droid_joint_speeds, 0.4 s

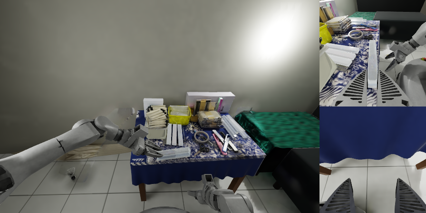R joints -68 1 0 -102 0 -55 1, 417 -217 -217, 49 2 -87, 0 -100 -3, 119. L joints 17 53 50 -98 -27 22 -52, 496 18 53, 11 -76 -65, -99 -14 0, 27. Base. Camera 41 26 633, 85 -1 -53, -2 -100 0

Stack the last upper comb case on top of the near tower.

[0.00, 0.00, 0.00, 0.00, 0.00, 0.00, 0.00, 0.01, 0.01, 0.00, 0.00, 0.00, 0.00, -0.01, 0.00, 0.67, 0.000, 0.000, 0.000]
